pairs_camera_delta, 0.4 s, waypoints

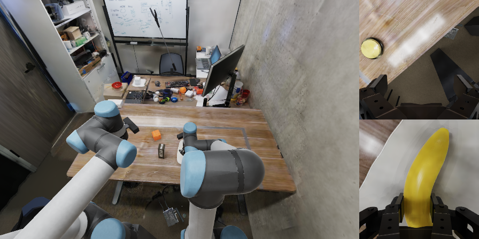R 57 239 1053, 0 67 74, 88 -35 32, 30. L -268 156 752, -1 68 73, 70 53 -48, 85. Camera 979, 1 -68 -74

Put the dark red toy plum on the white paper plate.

R: position x=-1 y=-9 z=-11 rotation rx=-0.2 ry=-0.2 rz=+0.2 grip=+20 | L: position x=+0 y=+0 z=+0
